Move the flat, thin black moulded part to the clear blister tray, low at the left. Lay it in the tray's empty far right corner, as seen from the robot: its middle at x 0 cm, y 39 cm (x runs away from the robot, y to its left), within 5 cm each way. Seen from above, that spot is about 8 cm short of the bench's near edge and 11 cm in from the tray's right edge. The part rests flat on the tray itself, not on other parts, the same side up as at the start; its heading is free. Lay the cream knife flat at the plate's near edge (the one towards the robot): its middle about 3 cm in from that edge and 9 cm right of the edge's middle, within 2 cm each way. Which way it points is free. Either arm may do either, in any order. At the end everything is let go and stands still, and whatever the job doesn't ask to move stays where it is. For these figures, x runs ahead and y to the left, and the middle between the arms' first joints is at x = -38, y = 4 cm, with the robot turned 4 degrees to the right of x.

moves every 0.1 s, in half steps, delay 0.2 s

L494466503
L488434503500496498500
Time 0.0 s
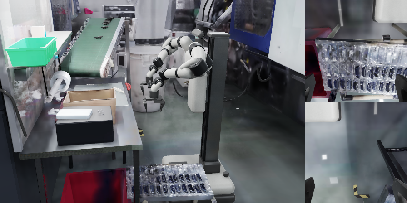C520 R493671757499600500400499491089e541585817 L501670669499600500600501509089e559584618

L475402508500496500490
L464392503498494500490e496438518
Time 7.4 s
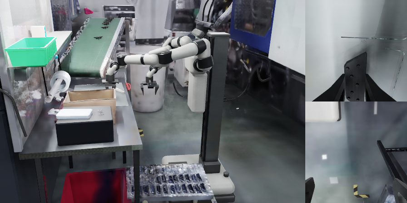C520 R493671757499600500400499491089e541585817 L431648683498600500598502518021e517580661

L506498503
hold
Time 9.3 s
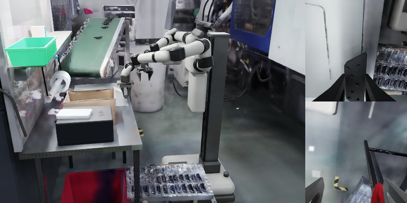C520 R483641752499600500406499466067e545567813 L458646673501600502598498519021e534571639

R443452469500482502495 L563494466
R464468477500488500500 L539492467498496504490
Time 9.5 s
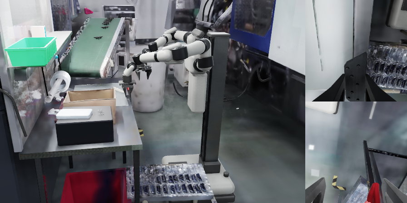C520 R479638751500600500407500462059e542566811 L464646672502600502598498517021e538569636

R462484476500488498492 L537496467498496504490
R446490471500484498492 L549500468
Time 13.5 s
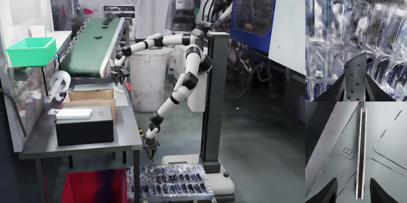C520 R439645731501600500424501436037e513574782 L493729620501600500597499523021e547608624

L497556512
Re503490492 L487566505
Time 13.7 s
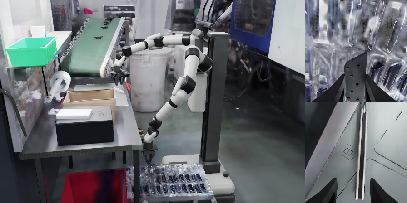C520 R439645731501600500424501436037e513574782 L493735621502600501597498523021e545613626

Re503488492 L486558505
L502558518
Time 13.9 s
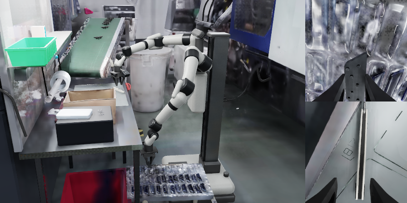C520 R440645731501600500423501436037e513574781 L491739619500600500597500523021e543618628

R498498500 L499558514
L497550506
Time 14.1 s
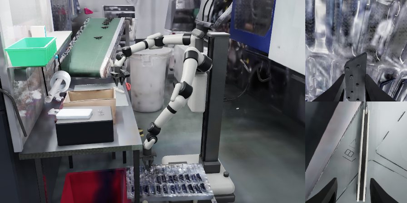C520 R440645731501600501424501436037e513573781 L491745620501600501597499523021e542623632

L501540512
L501522514500502502518
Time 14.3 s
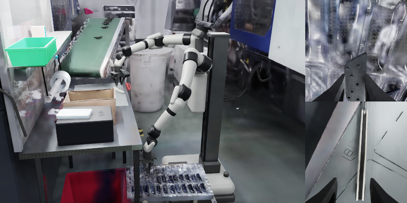C520 R440645731501600500424501435037e513573781 L491749619501600500597499523021e540627635

L499510510500502502518
L498504504500502502516
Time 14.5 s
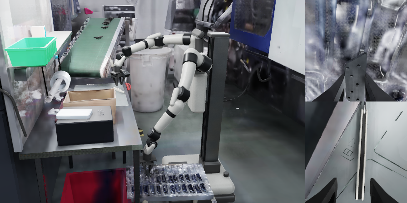C520 R439645731501600500424501436037e513573781 L491752620501600500597499523022e540629636

L498502502
L500504502
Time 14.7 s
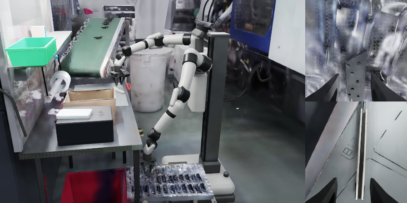C520 R439645731501600500424501436037e513573781 L490752621500600501597500523037e540629636

L500504502
L500504504
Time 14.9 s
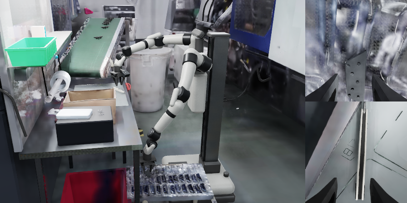C520 R439645731501600500424501436037e513573780 L490752621500600500597500523037e540629636

L500498504500500500505
L500492502500500500505
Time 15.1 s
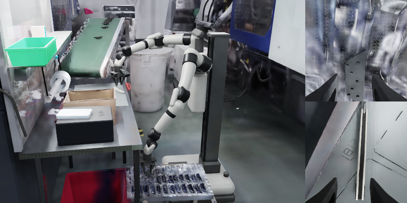C520 R439645731501600500424501436037e513573780 L491752621500600500597500522037e540630637

L496486500500500502513
L497480494500498502510
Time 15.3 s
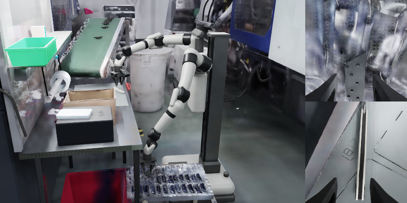C520 R440645731501600500424501436037e513573780 L491752623501600501598499521041e540630636

L497468484498496502506
L499462486
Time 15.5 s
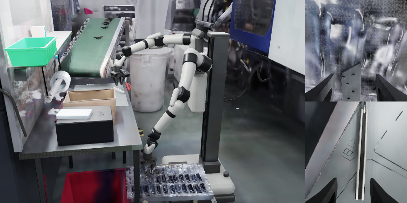C520 R440645731501600500424501436037e513573780 L491751624500600502598499521050e540628635

L501452488
L501448488
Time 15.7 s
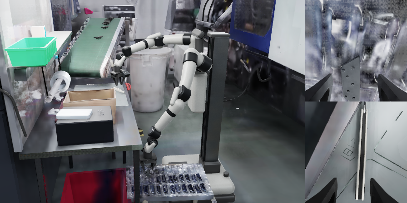C520 R440645731501600500424501436037e513573780 L492749624501600502598499521050e541626633

Re503490494 L497458486
Re503490492 L495464484
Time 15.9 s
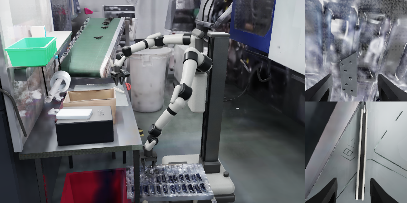C520 R440645731501600500424501436037e513573780 L492744624501600502598499521050e543622631

R498496500 L501470490
R498496498 L501472492
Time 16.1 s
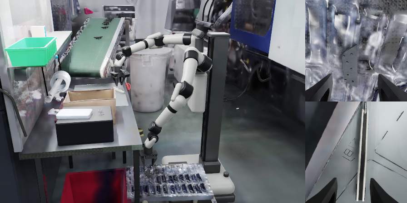C520 R440646731501600501423501436037e513572780 L492741623500600501598500521050e543619629

L499474490
L499476490
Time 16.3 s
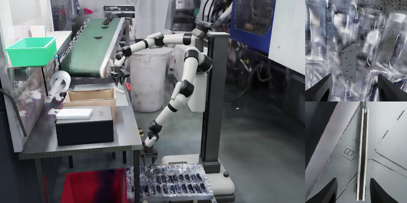C520 R439645731501600500423501436037e513572780 L493739624500600502598499521050e544617628

L499480492
L499482492
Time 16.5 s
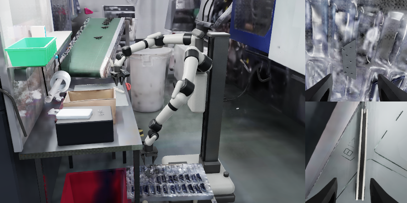C520 R439645731501600500424501435037e513572780 L493737623500600502598499521050e545615627

L499484492
L499484492
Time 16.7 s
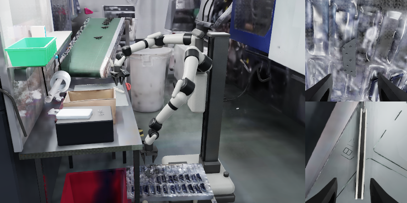C520 R439645731501600500424501436037e513572779 L493736623500600501598500521050e545614626

L499486492
L499490494
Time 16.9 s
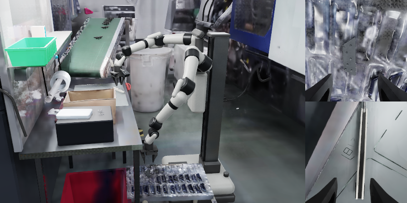C520 R439645731501600500424501436037e514572779 L493735623500600501598500521050e545613626

L501494494
L502496496
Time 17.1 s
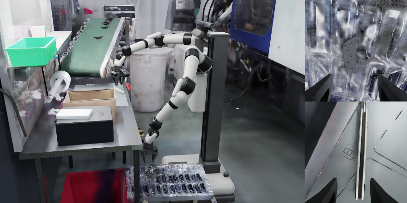C520 R439645731501600500424501436037e514572779 L492734623500600501598500521050e545613626

L501494494
L499494494
L499496494
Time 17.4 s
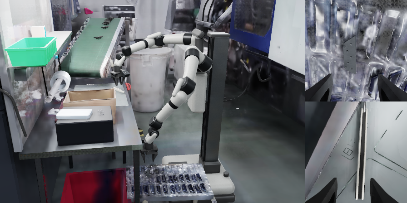C520 R439645731501600500424501436037e514572779 L493734623500600501598500522050e545613626

hold
hold
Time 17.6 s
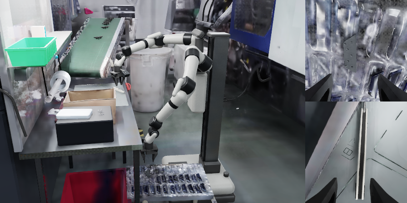C520 R439645731501600500424501436037e514572779 L492734622500600501598500522050e545613625

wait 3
R499512490
R499524484
R500528482500502500500
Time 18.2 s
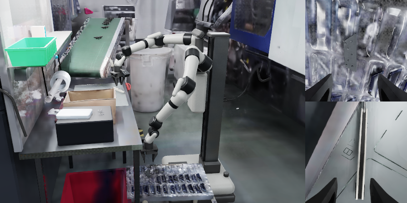C520 R439645730500600500424500436037e513572779 L493734622500600501597500522050e545612625

R501530488
R498520498
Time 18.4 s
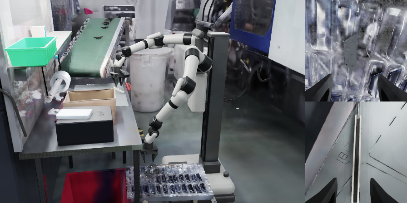C520 R439647727501600499424500435037e513573778 L493734622500600501597500522050e545612625

R500518502
R498518504
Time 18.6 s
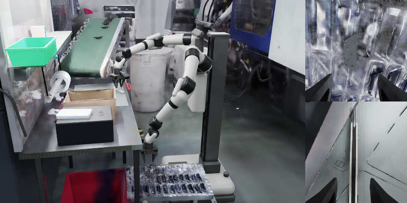C520 R439648726501600499424500435037e512573777 L493734622500600501597500522050e545612625

R499522506
R500522504
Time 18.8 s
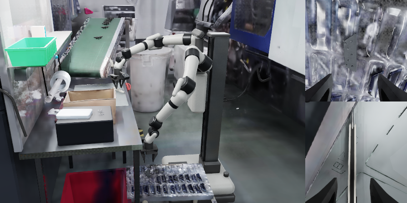C520 R439649726500600499424500436037e512574777 L493734622500600501597500522050e545612625

R499520506
R500518504
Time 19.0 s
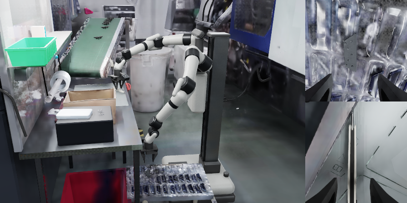C520 R439651726501600499424500436037e512575777 L493734622500600501597500522050e545612625

R499516506
R500512504
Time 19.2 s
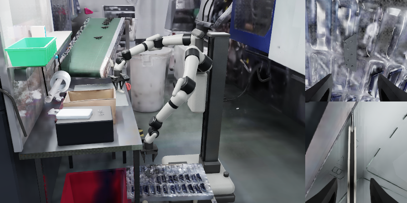C520 R439652726501600499424500436037e511575777 L493734622500600501597500522050e545612625

R500510504
R500508504
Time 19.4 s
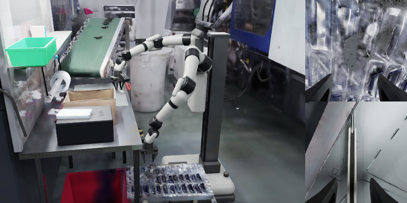C520 R439652726501600499424500436037e511575777 L493734622500600501597500522050e545612625

R499508506
R499508506
R499506506
R500506504
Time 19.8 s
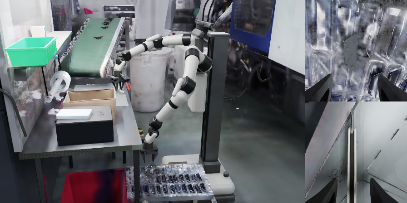C520 R439653727501600499423500436037e511576777 L493734622500600501597500522050e545612625

hold
hold
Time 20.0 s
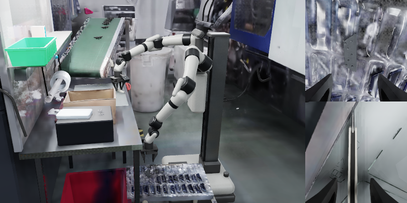C520 R439653727501600500423500436037e511576777 L493734622500600501597500522050e545612625

hold
hold
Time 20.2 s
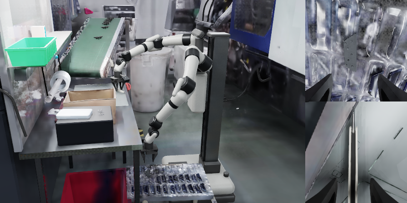C520 R439653727501600500423500436037e511576777 L493734622500600501597500522050e545612625

hold
R500500500500500500463
R500500500500500500463
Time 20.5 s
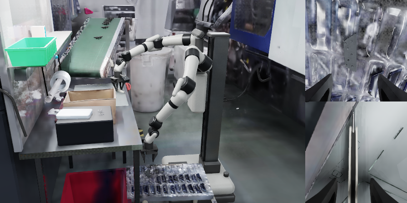C520 R439653727501600500423500436037e511576777 L493734622500600501597500522050e545612625

R500490500500500500477
R500484500500500500488
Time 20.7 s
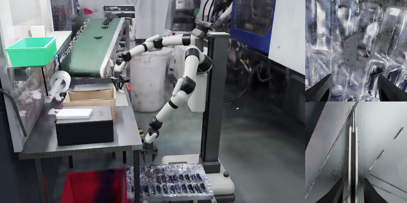C520 R439653727501600500423500436013e511576777 L493734622500600501597500522050e545612625

R500468498500500500488
R500452500500500500487
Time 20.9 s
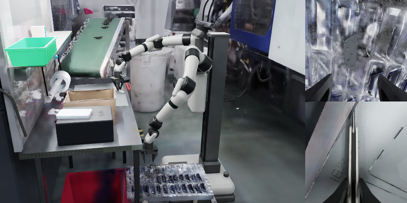C520 R439653727501600500423500436013e511576777 L493734622500600501597500522050e545612625

R500458500
R500476498
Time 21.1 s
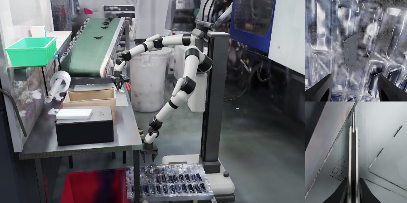C520 R439650728501600500423501436013e512575777 L493734622500600501597500522050e545612625

R506492497
R506496497
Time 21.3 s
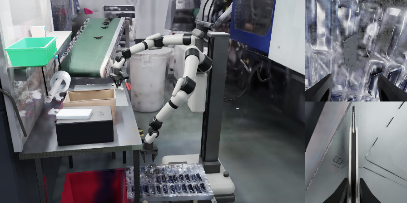C520 R438648728499600500423499437013e512573777 L493734622500600501597500522050e545612625

R506496497
R506498497
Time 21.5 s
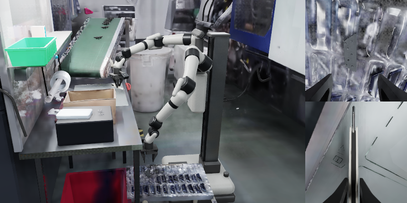C520 R438648728499600500423499437013e512573777 L493734622500600501597500522050e545612625

R504498496
R502496498
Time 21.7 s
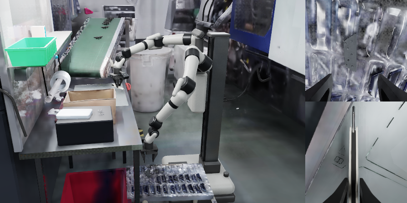C520 R439648728500600500423500437013e512573777 L493734622500600501597500522050e545612625

hold
hold
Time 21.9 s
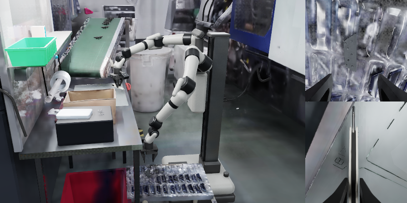C520 R439648727501600500423500437013e512573777 L493734622500600501597500522050e545612625

hold
R499496510500514502490
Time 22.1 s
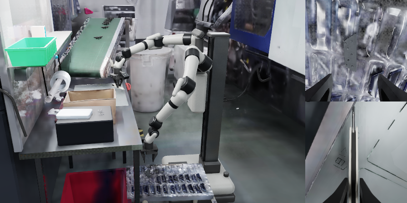C520 R439647727501600500423501437013e512573777 L493734622500600501597500522050e545612625

R500496520500528502490
R497498530500536502490
R495502532500538502490
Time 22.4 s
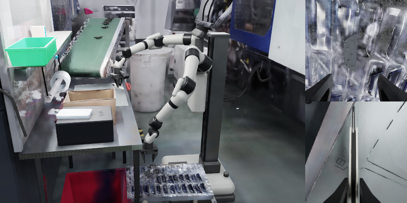C520 R440647728501600500418501443013e513572778 L493734622500600501597500522050e545612625

R495502530500538502490
R495502528500536502490
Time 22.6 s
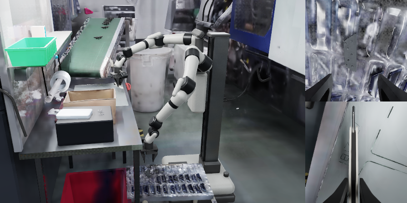C520 R440647732501600500411501455013e514571779 L493734622500600501597500522050e545612625

R495502530502536502490
R495506532502536502490
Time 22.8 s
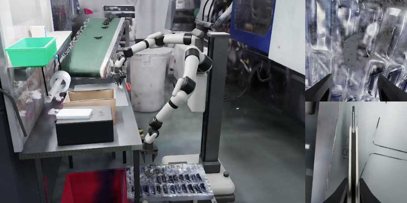C520 R440647734501600499406501467013e514571779 L493734622500600501597500522050e545612625

R495518532500522502490
R497530534500510502490
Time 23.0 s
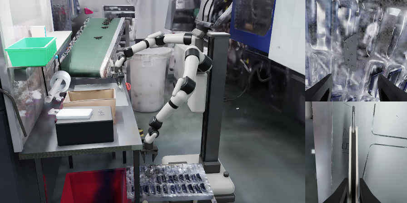C520 R439647737502600500402502479013e514571780 L493734622500600501597500522050e545612625

R498536526
R501540514
